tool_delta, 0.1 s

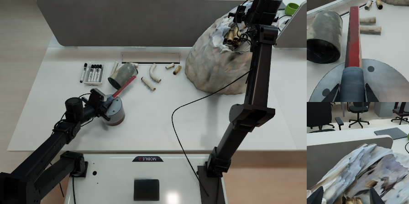R 387 443 684, 19 28 94, 98 0 -20, 49. L -204 747 438, 54 42 73, 79 4 -61, 26. Camera 879, 1 86 51, 100 -1 0

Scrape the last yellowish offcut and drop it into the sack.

R501457491500500501501 L490508501496497498474
